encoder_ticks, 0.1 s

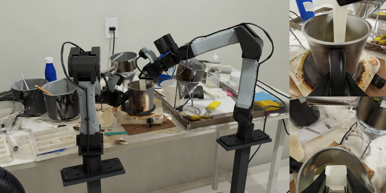R joints 46 88 65 -10 7 -3, 336 6 205, 66 51 -55, 66 -74 11, 23. L joints -15 84 27 31 48 18, 302 100 129, 39 -87 -29, -91 -42 2, 17. Camera -953 469 675, 87 -32 -38, -35 -94 0
2571,3052,2785,1930,2128,2014,23,1876,2999,2360,2400,2591,2255,17

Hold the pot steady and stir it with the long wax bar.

2551,3040,2762,1950,2100,2032,0,1876,2999,2360,2400,2591,2255,0
